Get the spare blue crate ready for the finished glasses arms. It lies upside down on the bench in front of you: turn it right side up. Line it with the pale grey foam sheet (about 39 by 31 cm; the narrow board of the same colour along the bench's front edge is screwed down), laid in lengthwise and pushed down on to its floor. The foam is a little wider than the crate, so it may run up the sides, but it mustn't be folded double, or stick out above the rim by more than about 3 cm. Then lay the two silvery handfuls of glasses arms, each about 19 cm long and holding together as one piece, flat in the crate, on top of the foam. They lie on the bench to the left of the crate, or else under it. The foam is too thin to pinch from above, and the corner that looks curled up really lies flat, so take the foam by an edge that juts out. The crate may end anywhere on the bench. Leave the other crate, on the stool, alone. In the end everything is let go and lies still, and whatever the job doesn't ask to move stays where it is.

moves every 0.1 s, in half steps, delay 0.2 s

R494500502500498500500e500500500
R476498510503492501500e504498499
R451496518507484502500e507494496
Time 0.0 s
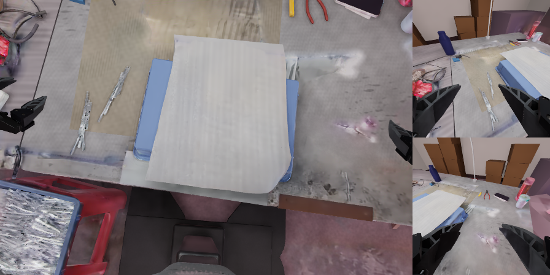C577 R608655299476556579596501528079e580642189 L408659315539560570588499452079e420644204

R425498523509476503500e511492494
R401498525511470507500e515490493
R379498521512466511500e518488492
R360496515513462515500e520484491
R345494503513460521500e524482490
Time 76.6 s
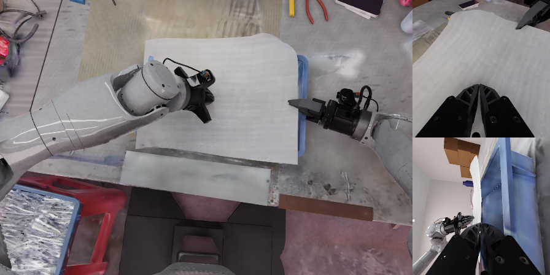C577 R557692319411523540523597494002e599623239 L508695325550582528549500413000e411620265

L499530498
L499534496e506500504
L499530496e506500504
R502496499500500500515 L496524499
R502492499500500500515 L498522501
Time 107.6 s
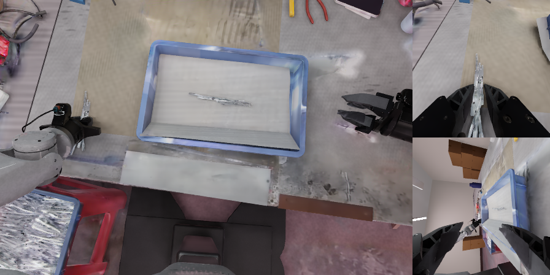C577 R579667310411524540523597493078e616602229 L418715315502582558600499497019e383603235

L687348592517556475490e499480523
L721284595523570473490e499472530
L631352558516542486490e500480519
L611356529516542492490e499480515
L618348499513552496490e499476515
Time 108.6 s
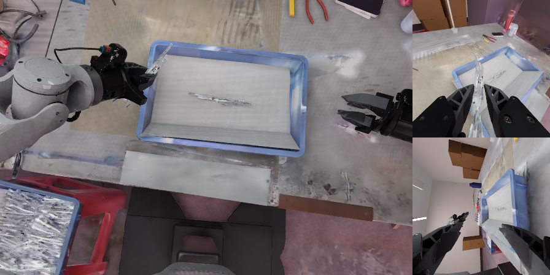C577 R579667310411524540523597493078e616602229 L472665327554569548574488434019e383596242

L500490506
L501494504
L501496502
hold
hold
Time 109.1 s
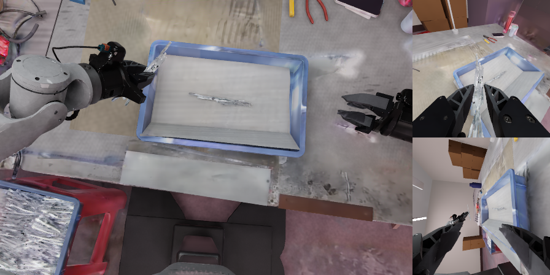C577 R579667310411524540523597493078e616602229 L471664328554569548574489434019e384597243

hold
L505502503e501504504
L518512511504506499490e509516516
L538528519506516498490e519530532
L556546522506524498490e532544544
L570560521506530498490e543552553
L582574511504536501490e554556560
L589588500504542505490e566556565
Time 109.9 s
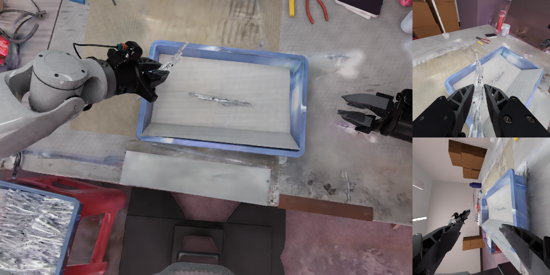C577 R579667310411524540523597493078e616602229 L481669332561566544564492423019e389603249

L592596486503548509490e576554565
L589600470501550516490e583548561
L580600461500550519490e586540556
L566594457500550519490e585532547
L547586457501544521490e580526539
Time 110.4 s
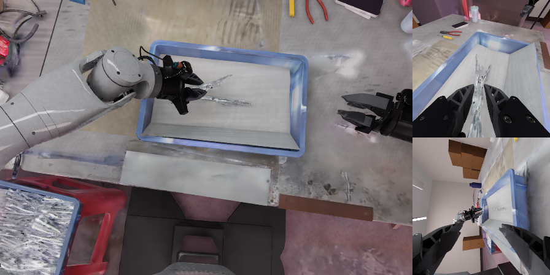C577 R579667310411524540523597493078e616602229 L507694326568572514521499402019e408617265

L532570462499536522490e568518528
L520550470499528517490e553512520
L509530484499518511490e532506513
L500514494499506504490e515502506
L500504500
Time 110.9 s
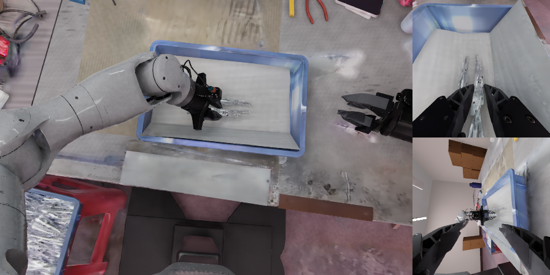C577 R579667310411524540523597493078e616602229 L515710318557582494490500400019e423622272

hold
hold
hold
L499506498
L500508500
L499510498
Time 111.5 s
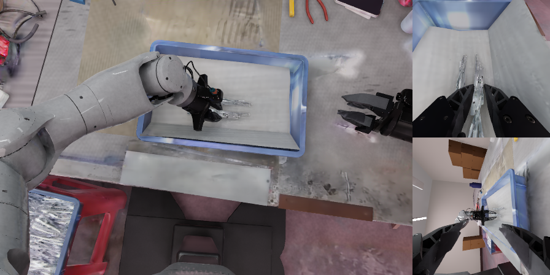C577 R579667310411524540523597493078e616602229 L515710318557582494490500401019e425622273

L501512496
L501514496
L501514497
L499512498
L499508498500500500516
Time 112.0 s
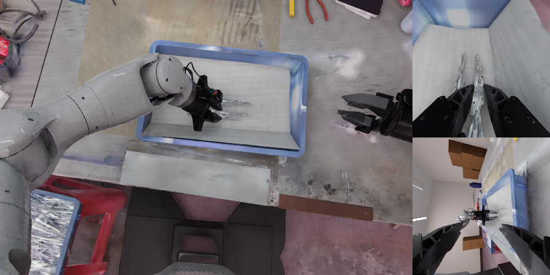C577 R579667310411524540523597493078e616602229 L515712318557582494490500400019e426622273

L499504498500500500516
L499502498500500500513
L499502498
L499504496
hold
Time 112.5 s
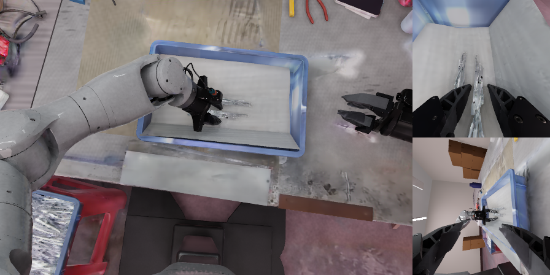C577 R579667310411524540523597493078e616602229 L515713318558582495490500400033e426623273

hold
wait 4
L493486504e492492503
L475450513e468474504
L453404522e441450505
L442372521e424436500
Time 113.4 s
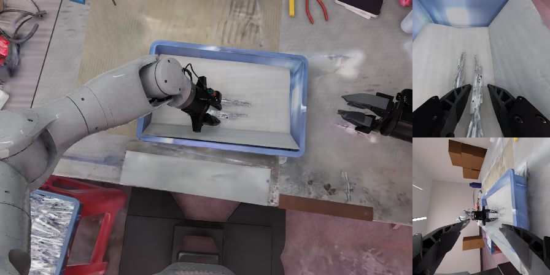C577 R579667310411524540523597493078e616602229 L513711318557582494490500400033e423621272

L444362510e423432492
L454380496e434440486
L472420492e460462488
L490464495e486484496
L499490498
